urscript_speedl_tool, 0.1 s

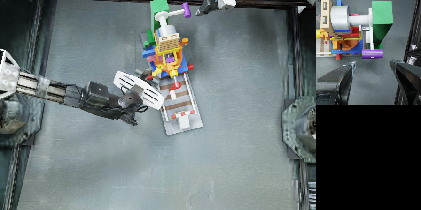R 105 745 474, -59 79 -15, -25 0 97, 54. L -5 862 314, 38 68 63, 86 -1 -51, 16. Camera 948, 1 97 25, 100 -1 0

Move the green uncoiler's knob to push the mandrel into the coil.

speedl(in_tool([0.000, 0.000, 0.000, 0.00, 0.00, 0.00]), a=5) # right
rq_move(41) # right
speedl(in_tool([0.011, -0.016, 0.010, 0.00, 0.00, 0.00]), a=5) # left
rq_move(189) # left
